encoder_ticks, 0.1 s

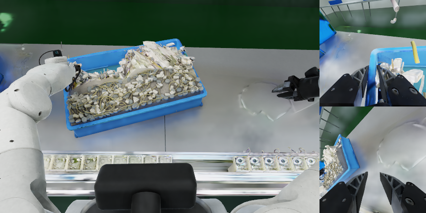R joints 14 -32 -54 -33 109 59 57, 495 -500 184, 39 48 -79, -21 -79 -58, 29. L joints -1 -67 65 -38 -155 8 16, 694 413 84, 67 30 -67, 33 -94 -10, 17. Camera -5 -6 850, 55 -3 -84, -1 -100 3
2207,1687,1430,1674,3290,2724,2700,29,2041,1283,2793,1621,286,2142,2227,17

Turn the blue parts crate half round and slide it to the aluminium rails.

2207,1687,1430,1674,3290,2724,2700,30,2031,1272,2786,1597,282,2129,2237,14
